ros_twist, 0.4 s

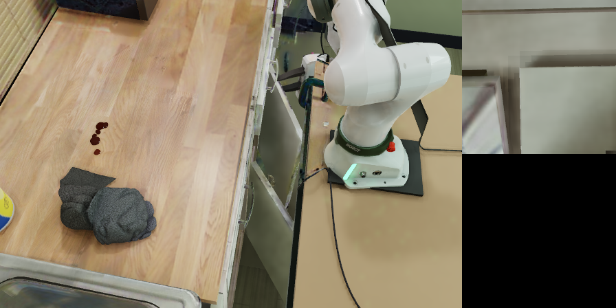R 214 -358 -256, 88 47 1, 1 0 -100, 55. Camera 220 649 852, 9 -53 -84, -99 -16 0

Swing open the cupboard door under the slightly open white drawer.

twist: {linear: {x: -0.019, y: -0.017, z: 0.000}, angular: {x: -0.01, y: -0.01, z: 0.08}}
gripper: {position: 0.050}
